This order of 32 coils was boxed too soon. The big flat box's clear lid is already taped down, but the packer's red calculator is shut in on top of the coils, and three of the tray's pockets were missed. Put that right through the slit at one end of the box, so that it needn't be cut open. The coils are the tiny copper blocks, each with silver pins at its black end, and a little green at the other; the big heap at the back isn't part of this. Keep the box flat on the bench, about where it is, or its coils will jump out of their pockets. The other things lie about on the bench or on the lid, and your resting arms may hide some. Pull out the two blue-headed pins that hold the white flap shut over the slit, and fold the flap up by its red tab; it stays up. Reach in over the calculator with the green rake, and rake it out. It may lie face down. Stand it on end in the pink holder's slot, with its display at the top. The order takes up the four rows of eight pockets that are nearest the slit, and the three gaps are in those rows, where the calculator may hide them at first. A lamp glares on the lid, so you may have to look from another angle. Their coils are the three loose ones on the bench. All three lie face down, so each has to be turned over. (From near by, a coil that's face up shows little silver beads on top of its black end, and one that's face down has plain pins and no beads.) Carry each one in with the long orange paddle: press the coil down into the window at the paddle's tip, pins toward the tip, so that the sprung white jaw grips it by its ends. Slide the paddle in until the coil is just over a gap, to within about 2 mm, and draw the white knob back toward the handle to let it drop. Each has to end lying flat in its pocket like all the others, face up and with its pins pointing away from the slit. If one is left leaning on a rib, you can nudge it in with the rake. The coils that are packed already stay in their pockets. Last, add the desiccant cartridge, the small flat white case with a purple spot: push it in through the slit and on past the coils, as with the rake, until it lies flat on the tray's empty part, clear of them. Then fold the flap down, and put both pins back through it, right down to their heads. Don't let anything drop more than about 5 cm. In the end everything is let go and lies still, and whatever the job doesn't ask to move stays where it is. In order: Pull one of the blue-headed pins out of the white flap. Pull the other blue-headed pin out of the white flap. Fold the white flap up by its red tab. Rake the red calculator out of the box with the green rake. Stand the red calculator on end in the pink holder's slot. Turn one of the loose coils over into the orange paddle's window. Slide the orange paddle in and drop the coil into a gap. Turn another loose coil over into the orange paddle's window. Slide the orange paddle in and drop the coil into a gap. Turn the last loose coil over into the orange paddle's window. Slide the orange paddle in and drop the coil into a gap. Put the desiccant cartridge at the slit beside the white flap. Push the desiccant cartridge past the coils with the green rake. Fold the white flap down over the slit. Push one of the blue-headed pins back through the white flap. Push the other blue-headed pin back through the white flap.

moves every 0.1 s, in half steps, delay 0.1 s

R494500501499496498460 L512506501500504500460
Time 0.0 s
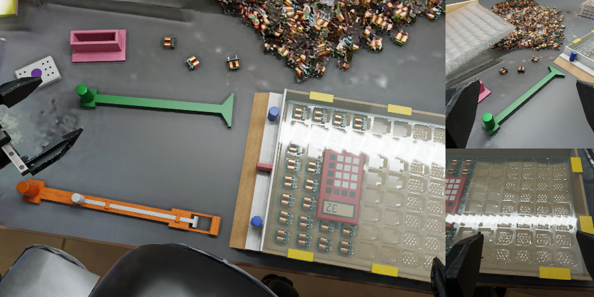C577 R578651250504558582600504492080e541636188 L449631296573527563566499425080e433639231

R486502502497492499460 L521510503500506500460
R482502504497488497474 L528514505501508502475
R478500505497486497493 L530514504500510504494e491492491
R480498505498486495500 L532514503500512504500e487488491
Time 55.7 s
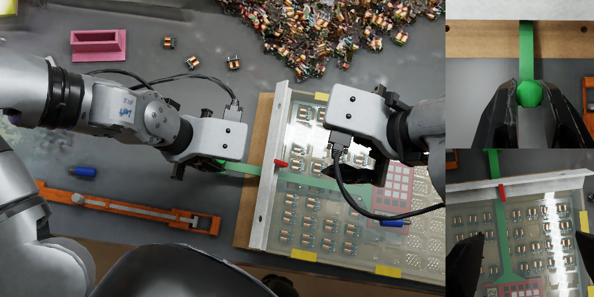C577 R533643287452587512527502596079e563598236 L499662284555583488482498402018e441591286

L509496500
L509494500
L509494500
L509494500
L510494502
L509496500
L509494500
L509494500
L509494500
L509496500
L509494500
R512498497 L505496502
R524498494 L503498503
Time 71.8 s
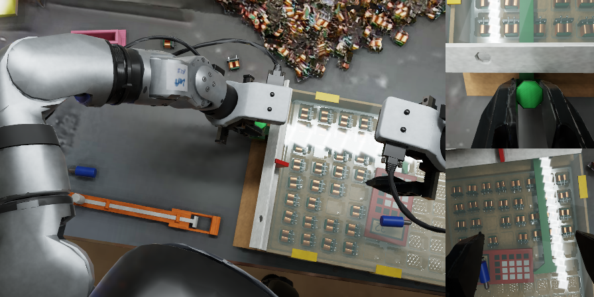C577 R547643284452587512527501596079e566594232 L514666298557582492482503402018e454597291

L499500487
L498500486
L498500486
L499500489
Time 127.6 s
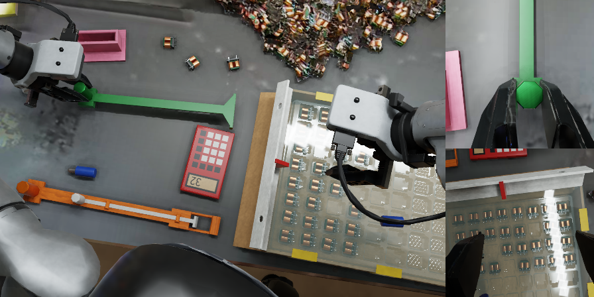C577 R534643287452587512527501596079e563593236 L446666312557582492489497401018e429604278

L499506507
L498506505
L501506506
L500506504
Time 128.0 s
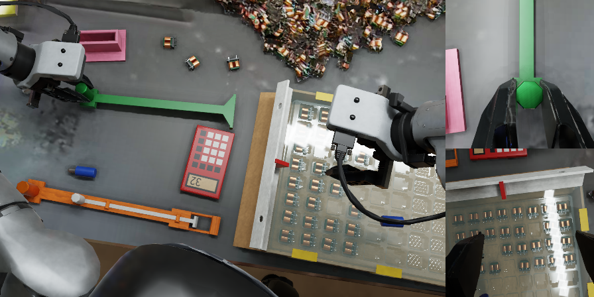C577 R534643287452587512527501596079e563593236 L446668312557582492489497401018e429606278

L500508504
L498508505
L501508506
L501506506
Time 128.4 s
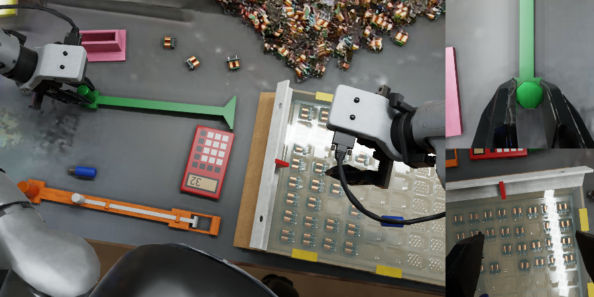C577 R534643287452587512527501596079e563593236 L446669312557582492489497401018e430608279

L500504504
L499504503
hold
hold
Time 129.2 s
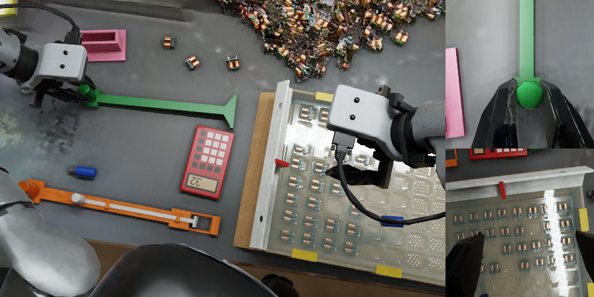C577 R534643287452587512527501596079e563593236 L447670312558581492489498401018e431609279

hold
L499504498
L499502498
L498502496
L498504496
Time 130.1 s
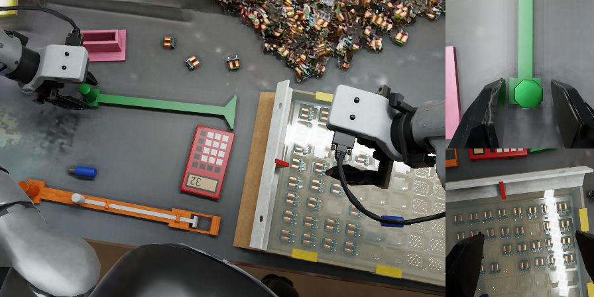C577 R534643287452587512527501596079e563593236 L447671312557582493490498400038e431609279

L498494501
L496494502
L499494503
L495482504
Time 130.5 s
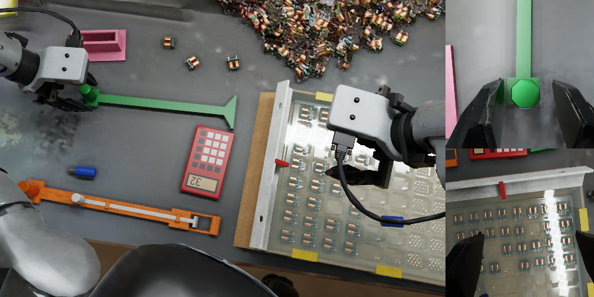C577 R534643287452587512527501596079e563593236 L447671312557582493491498400040e430608279

L493470503
L492464501
L495466498
L495466498
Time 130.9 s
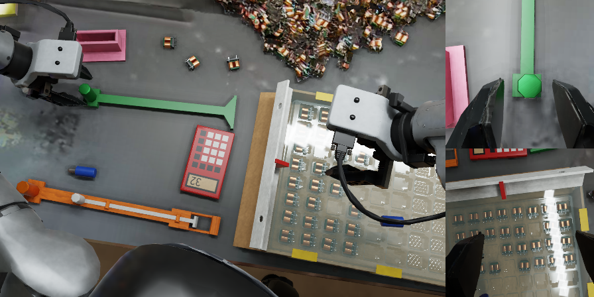C577 R534643287452587512527501596079e563593236 L446666313557582494491499400040e429605278

L503468492501510502540
L509472485504518505540
L510478484504520505526
L515490480507522506507
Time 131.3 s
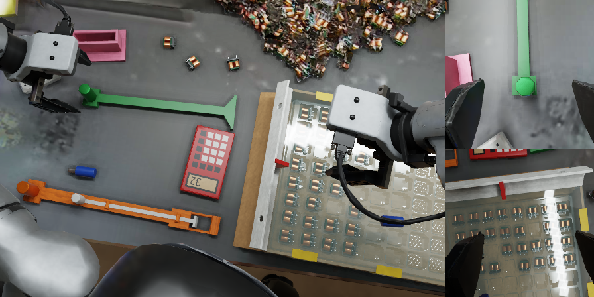C577 R534643287452587512527501596079e563593236 L446661312556583492485500401076e428600277

L523496478510524507500
L527498477510528508500
L520500482508522507500
L520500482508522507500
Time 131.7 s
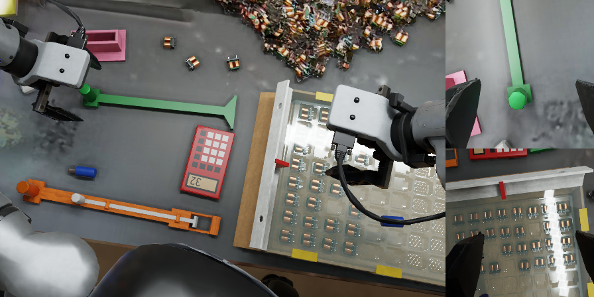C577 R534643287452587512527501596079e563593236 L449660309551585490473505404079e426596275

L523498483510524507500
L530496480511528506500
L524496485511522504500
L525496487511524504500
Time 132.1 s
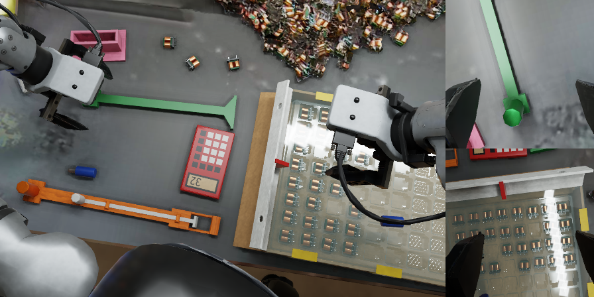C577 R534643287452587512527501596079e563593236 L452661306546588488461508408079e425594274

L528496485511526506500
L532494483514530507500
L525494487511522504500
L525494488511522504500
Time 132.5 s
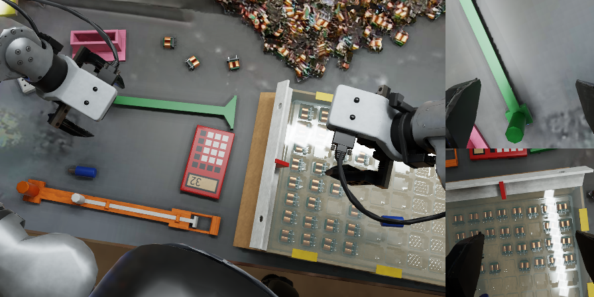C577 R534643287452587512527501596079e563593236 L455661303540591487448511415079e425593273

L529494487513526505500
L532494483514530507500
L525494488511524504500
L525492488511522504500
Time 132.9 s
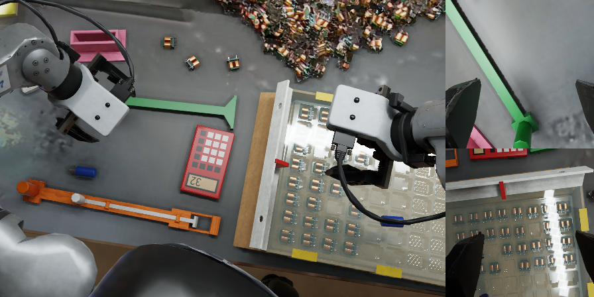C577 R534643287452587512527501596079e563593236 L459661300535593487438513423079e425592272

L530492489512526503500
L536492483515530504500
L528494489512524503500
L528492489512524503500
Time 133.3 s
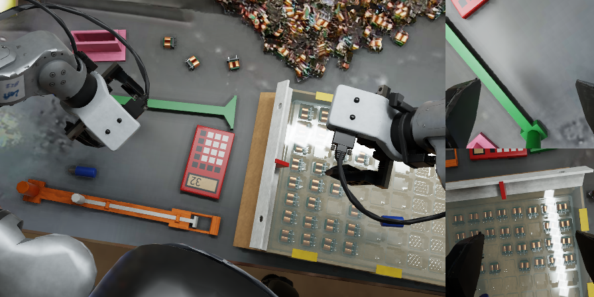C577 R534643287452587512527501596079e563593236 L462661298530595488428514432079e425591272

L529492487513526505500
L536492483516532506500
L529494487511524504500
L527494488511524504500
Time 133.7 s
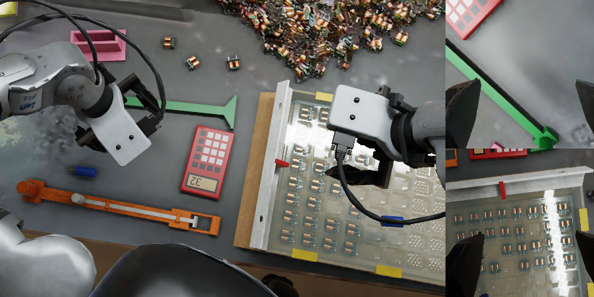C577 R534643287452587512527501596079e563593236 L466661295526596489420515442079e425591273

L529492487513526505500
L535492484516532506500
L528492489512526503500
L528492489512526503500
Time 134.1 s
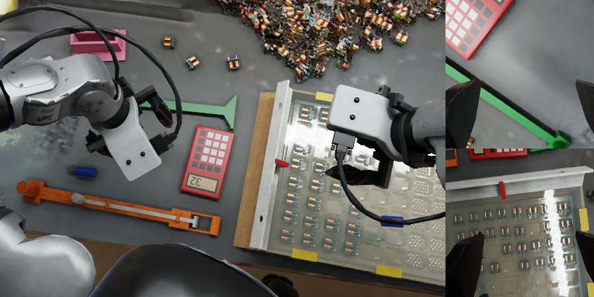C577 R534643287452587512527501596079e563593236 L470661292521597491413514454079e426592274

L530492489513528505500
L535492484516532506500
L526490490512524503500
L525490488514524502500e506514508
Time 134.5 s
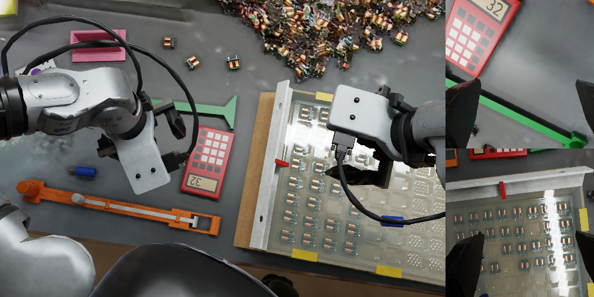C577 R534643287452587512527501596079e563593236 L474661290516599494407513467079e428592277

L529492487515526504500e510516513
L537490485517532503500
L534484498516524501500
L528488494514524502500
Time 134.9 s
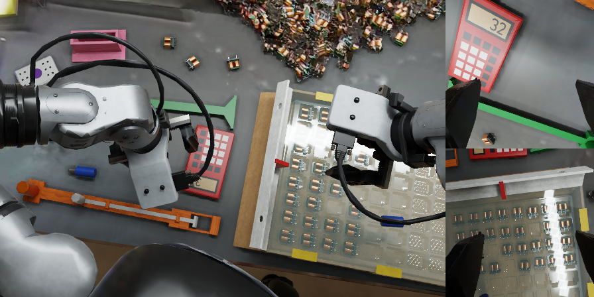C577 R534643287452587512527501596079e563593236 L477662286512599497403511480079e430595279

L529490491514524502500
L530490489514528502500
L526490490514524502500
L524490491514522502500
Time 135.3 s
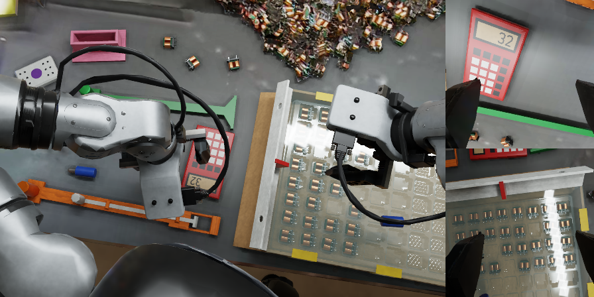C577 R534643287452587512527501596079e563593236 L481661284508600500401508492079e433597282

L522492490512522503500
L523492492512520501500
L521492493512518501500
L519490494511518499500
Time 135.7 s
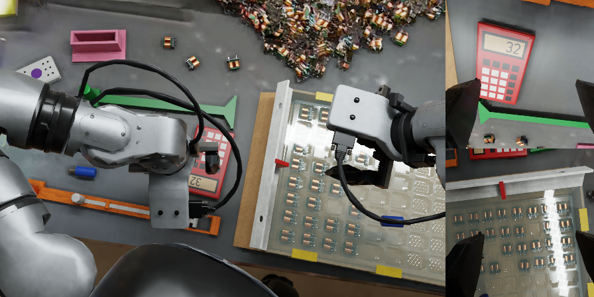C577 R534643287452587512527501596079e563593236 L484661282505600504400505502079e437598285

L517490494509516500500
L516490497509514500500
L515492495508514499500
L516492497508514499500
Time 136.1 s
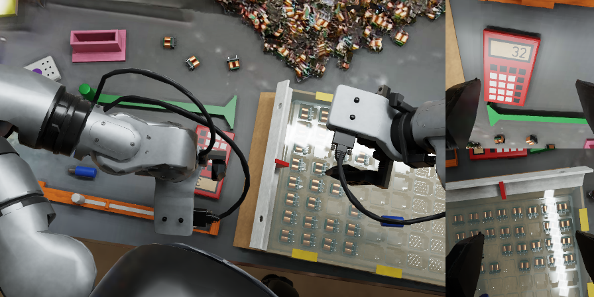C577 R534643287452587512527501596079e563593236 L486661281504600506400503508079e440599286

L515492495508516499500
L517490494508516499500
L517490494508514499500
L517490494509514500500
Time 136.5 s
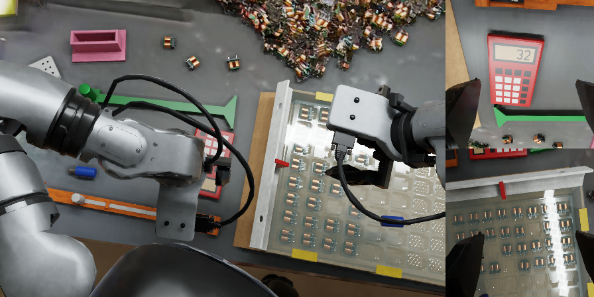C577 R534643287452587512527501596079e563593236 L487661280503600508401502514079e442600287

L516490497509514500500
L516490497508514499500
L516490497508514499500
L516490497508514499500
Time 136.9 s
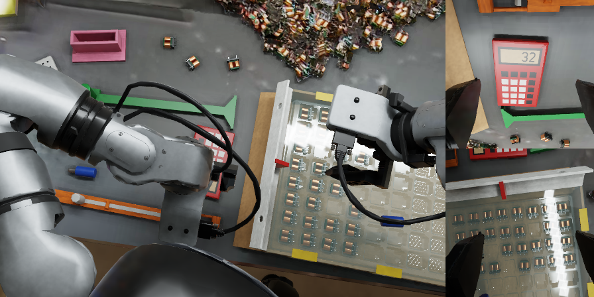C577 R534643287452587512527501596079e563593236 L489661279501599510402499519079e445601289

L514490498507510497500
L511490499506508495500
L509490500505506496500
L508492499505506496500
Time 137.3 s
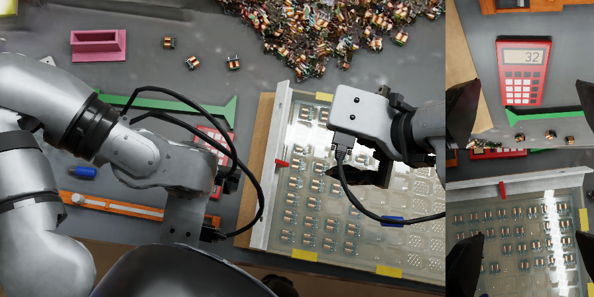C577 R534643287452587512527501596079e563593236 L490661278501599512402499522079e447601289

L507492501505506496500
L509492500505506496500
L508492499503506497500
L508492499503506497500
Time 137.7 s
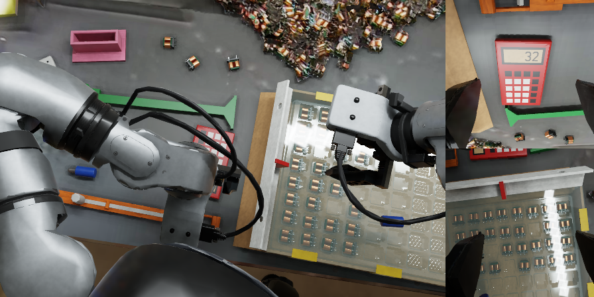C577 R534643287452587512527501596079e563593236 L490661278501599512402499522079e447601289

L506492499503506497500
L508492499503506497500
L506492499503506497500
L508492499503506497500
L507490501503506497500
L506492499503506497500
L509492500505506496500
L509490500505506496500
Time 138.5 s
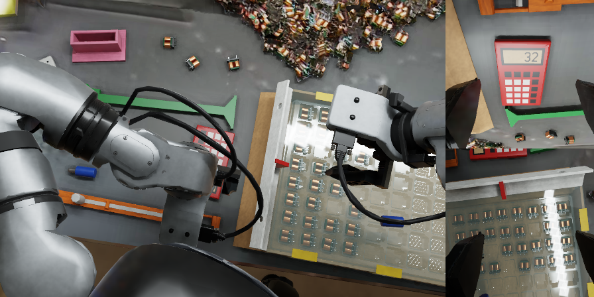C577 R534643287452587512527501596079e563593236 L489661278501599512403498522079e447601289

L509490500503506497500
L509490500503506497500
L509490500503504497500
L507502501505504496500
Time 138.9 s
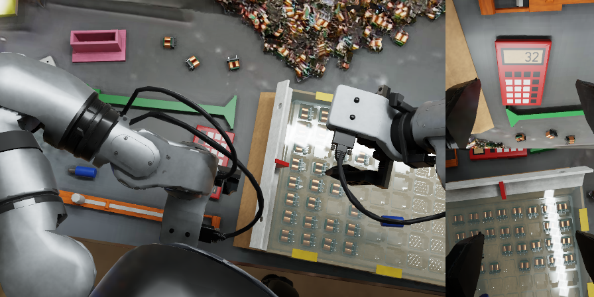C577 R534643287452587512527501596079e563593236 L490661278501599512403498523079e447602289

L509514500505504496500
L507522501505504496500
L510520502505504496500
L508512503505504496500
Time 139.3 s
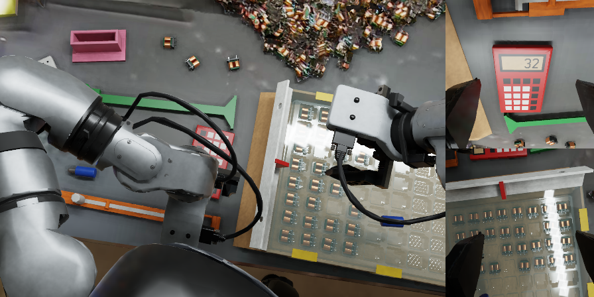C577 R534643287452587512527501596079e563593236 L489665278500599512402498522079e447603289

L509510500502506495500
L507510501502506495500
L508512499503506497500
L508510499505506496500
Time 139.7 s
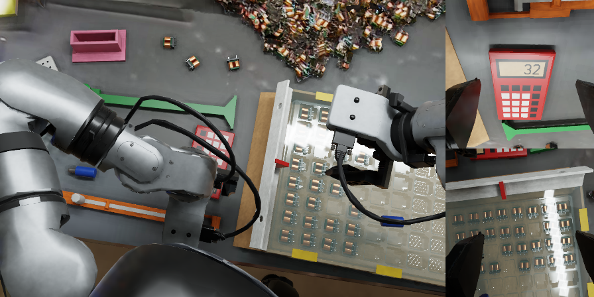C577 R534643287452587512527501596079e563593236 L489668278501599512402498521079e448605289

L508508499505506496500
L509506500505504496500
L511504499503504497500
L509502500502504495500
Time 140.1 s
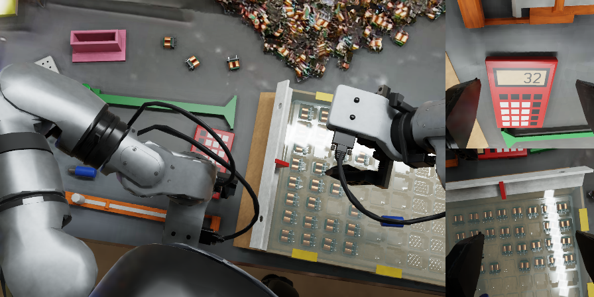C577 R534643287452587512527501596079e563593236 L489671278500599513402498522079e448607289

L509502500502506495500
L509504500502506495500
L511504499503506497500
L510502498503506497500
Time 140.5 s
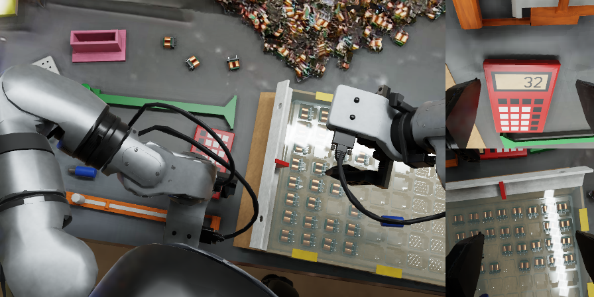C577 R534643287452587512527501596079e563593236 L489673278501599513402498521079e448608289

L510502498503506497500
L508504499502504495500
L510504498502506495500
L511504499502506495500
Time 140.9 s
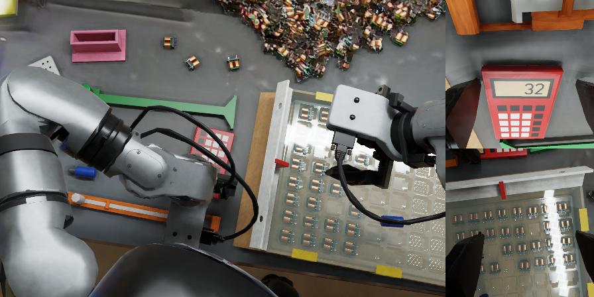C577 R534643287452587512527501596079e563593236 L489675278501599512402498521079e449609289

L511502499503506497500
L508500499501506497471
L507500497501504497471
L502498495500504500483
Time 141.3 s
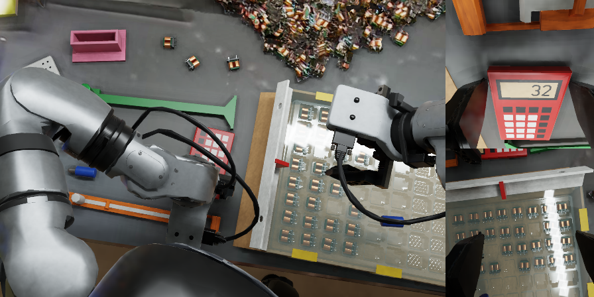C577 R534643287452587512527501596079e563593236 L490675278503599513403500523065e449609289

L502498495499504498489
L502498495499504498489
L502498495500504500489
L501498497
L502498495
L502498495
L503498497
L502498495
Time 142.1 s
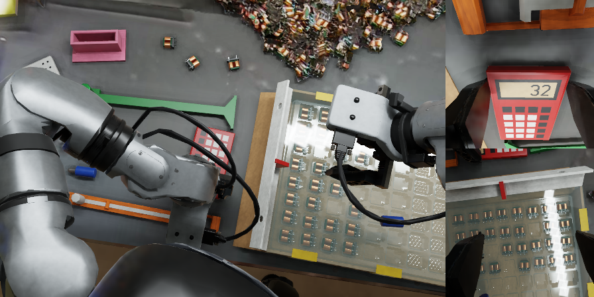C577 R534643287452587512527501596079e563593236 L490675278503599513403500523062e449609289

L502498495
L503498497
L502498495
L502498495
L503498497
L502498495
L502498495
L503498497
L502486495
L503474497
L504464498
L514456496501506493490
L515458493501506493490
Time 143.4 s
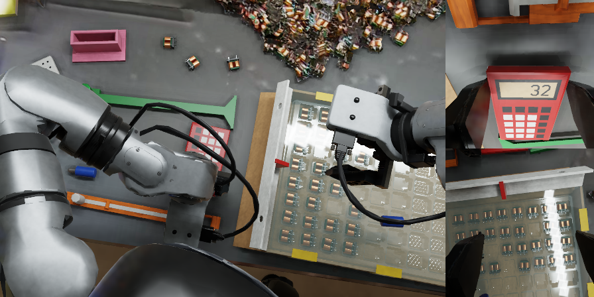C577 R534643287452587512527501596079e563593236 L489672279500599513402498521062e448608289

L512458497499502492490
L511456499496498491490
L507454501495496489490
L510464498496500491490
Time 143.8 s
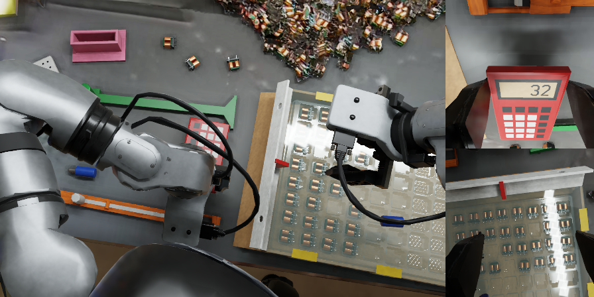C577 R534643287452587512527501596079e563593236 L489667279502599511402500518062e446604289

L509466500490492487490
L508464503485484482490
L507468506488484483490
L509466505487486482490
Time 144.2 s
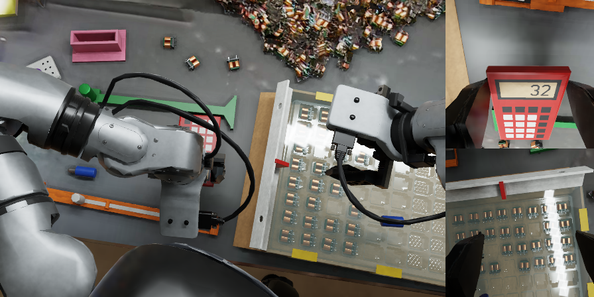C577 R534643287452587512527501596079e563593236 L487663280506600504400506507062e441600287

L508464507484482479490
L506468508487486482490
L509468505487486482490
L506466508485482481490
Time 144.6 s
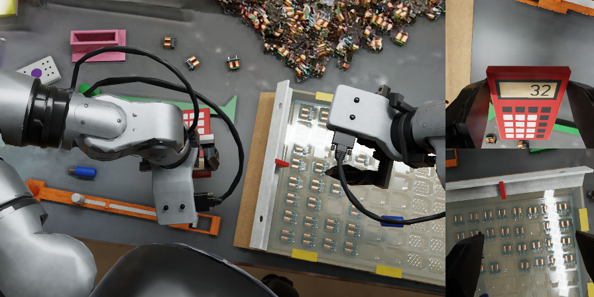C577 R534643287452587512527501596079e563593236 L487659282514599496401514493062e435597283

L504470509488484483490
L506470508485484482490
L504468509485482481490
L503472507486486484490
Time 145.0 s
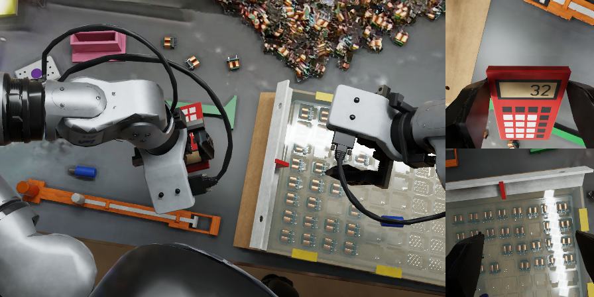C577 R534643287452587512527501596079e563593236 L485655283523597489405521478062e431594280

L503472507486484484490
L502470510483480481490
L501474508486484484490
L502474510485484482490
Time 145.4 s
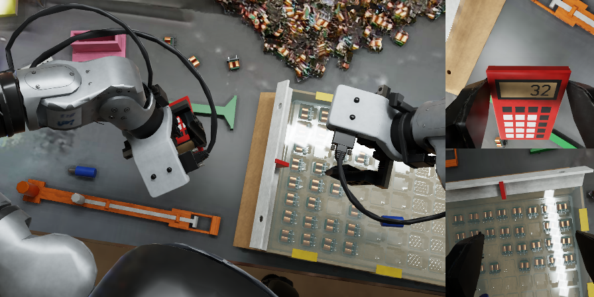C577 R534643287452587512527501596079e563593236 L484652285533593483411524462062e428592276

L501470513485480481490
L499474512488482483490
L501474511486482484490
L499472512483480481490
